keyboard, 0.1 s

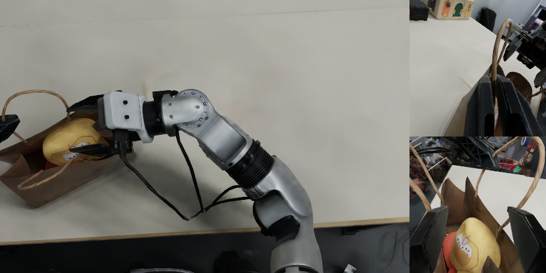R -185 742 193, -98 16 -10, -12 -7 99, 52. L -276 732 200, 82 13 56, 55 -43 -71, 3. Camera 936, 0 97 24, 100 0 0

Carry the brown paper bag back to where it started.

R> d17 r3 w4 L> x3
